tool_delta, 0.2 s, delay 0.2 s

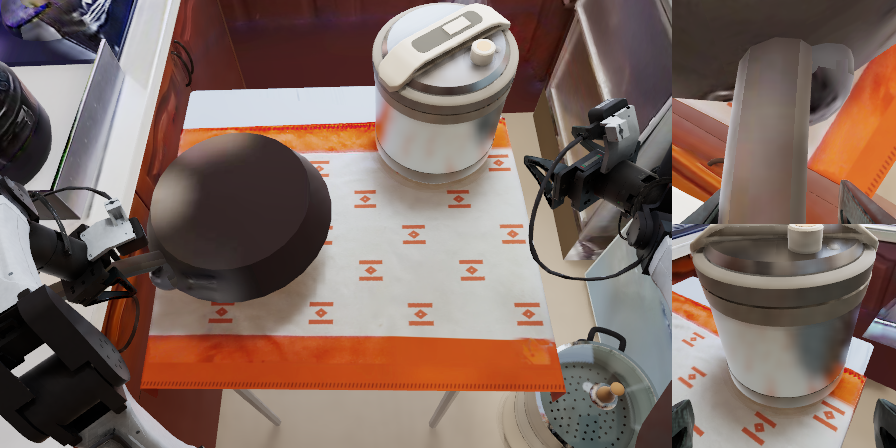R 271 611 453, -53 30 80, 84 1 55, 89. L -381 712 315, 33 94 10, 52 -10 -85, 49. Camera 852, -6 87 49, 100 7 0

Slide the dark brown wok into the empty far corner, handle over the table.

R500500500500500500499 L517558504490507465491
